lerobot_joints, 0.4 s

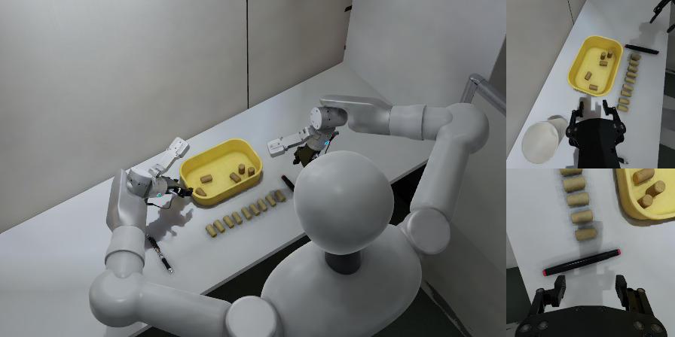R joints 116 52 -125 -98 48 42 49, 449 -207 123, 14 19 -97, 98 -19 10, 59. L joints -95 42 106 -73 -66 29 -42, 569 129 133, 28 -58 -77, -90 -43 0, 47. Camera -460 494 1695, 51 -30 -81, -51 -86 0
{"right_j1.pos": 116.2, "right_j2.pos": 51.6, "right_j3.pos": -125.0, "right_j4.pos": -98.3, "right_j5.pos": 48.5, "right_j6.pos": 41.6, "right_j7.pos": 49.0, "right_grip.pos": 83, "left_j1.pos": -94.5, "left_j2.pos": 42.3, "left_j3.pos": 105.9, "left_j4.pos": -73.1, "left_j5.pos": -66.4, "left_j6.pos": 29.0, "left_j7.pos": -41.6, "left_grip.pos": 66}

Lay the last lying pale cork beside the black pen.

{"done": true}
